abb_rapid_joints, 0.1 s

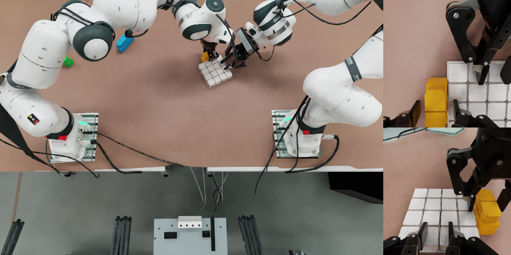R joints -37 45 57 -144 45 154 -145, 300 -196 39, -35 75 -56, 91 42 0, 35. L joints -45 53 -21 -78 21 127 -7, 353 -116 43, 0 0 -100, -90 -43 0, 52. Camera -289 -20 1163, 24 -1 -97, -2 -100 0
T_ROB_R: MoveAbsJ [-37.3,44.5,56.6,-144.5,44.9,153.6,-145.2], vmax, fine, tool0;
T_ROB_R: g_MoveTo 34.7;
T_ROB_L: MoveAbsJ [-45.4,52.8,-20.6,-78.1,20.9,126.9,-7.1], vmax, fine, tool0;
T_ROB_L: g_MoveTo 51.8;

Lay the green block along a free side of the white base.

T_ROB_R: MoveAbsJ [-36.9,44.6,56.2,-144.5,44.9,154.3,-145.2], vmax, fine, tool0;
T_ROB_R: g_MoveTo 34.6;
T_ROB_L: MoveAbsJ [-44.0,48.9,-21.8,-81.5,20.2,126.0,-6.8], vmax, fine, tool0;
T_ROB_L: g_MoveTo 52.3;
